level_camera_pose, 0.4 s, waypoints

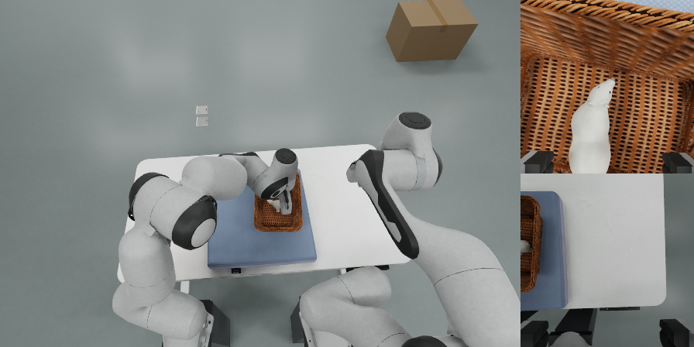R 339 789 454, 0 100 0, 100 0 5, 77. L 62 1052 549, -1 100 1, -13 -2 99, 77. Camera 1127, -2 85 53, 100 2 0
R585697364500600500600500505077 L516763387499600501487498599077

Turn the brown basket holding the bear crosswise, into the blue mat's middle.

R585697364499600500600501505077 L514751401500600500488500599072
